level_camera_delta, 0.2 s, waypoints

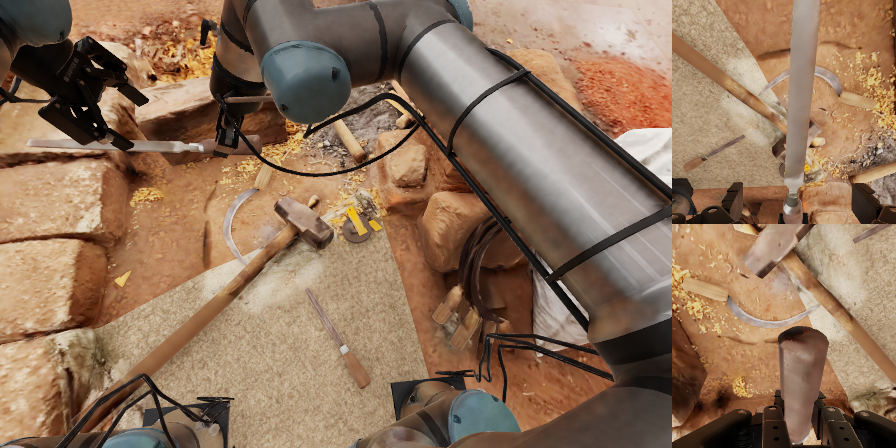R -164 439 372, -39 92 -2, 6 0 -100, 25. L -282 395 366, 47 88 1, -3 0 100, 87. Camera 844, 6 89 46, 100 -7 0

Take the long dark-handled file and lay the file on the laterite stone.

R497495499500500500476 L500500500
